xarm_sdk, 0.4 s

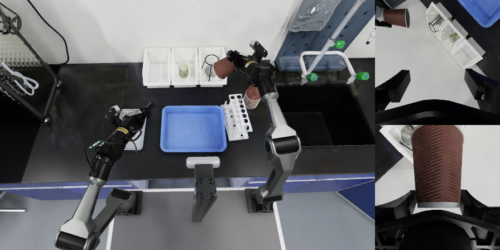R 542 -191 345, 84 23 -50, 17 75 64, 66. L 282 190 348, 85 -39 -35, -4 62 -78, 86. Camera -144 33 1047, 46 -1 -89, -2 -100 0
right.set_servo_cartesian([542.0, -190.9, 345.3, 127.9, 35.9, 130.1])
right.set_gripper_position(649)
left.set_servo_cartesian([282.1, 189.8, 347.5, -114.0, 31.3, -127.3])
left.set_gripper_position(850)

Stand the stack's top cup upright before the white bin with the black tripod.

right.set_servo_cartesian([530.4, -146.7, 356.5, 119.0, 24.1, 124.3])
right.set_gripper_position(633)
left.set_servo_cartesian([318.7, 155.5, 389.4, -110.1, 18.1, -125.8])
